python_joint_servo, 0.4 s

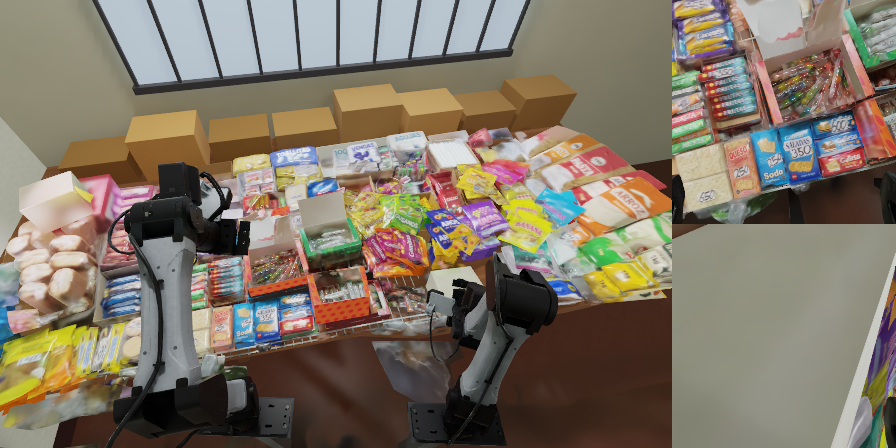R joints -16 118 20 58 -1 -97, 347 -334 55, 76 -19 -63, 63 -6 77, 98. L joints 12 76 98 -83 6 11, 277 282 416, 49 0 -87, 0 -100 0, 98. Camera -122 31 971, 63 2 -78, 3 -100 0
right.servo_j([-0.275, 2.057, 0.357, 1.018, -0.025, -1.689])
right.gripper.move(0.098)
left.servo_j([0.212, 1.334, 1.715, -1.447, 0.104, 0.189])
left.gripper.move(0.098)

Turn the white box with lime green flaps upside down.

right.servo_j([-0.359, 1.849, 0.224, 0.967, -0.085, -1.721])
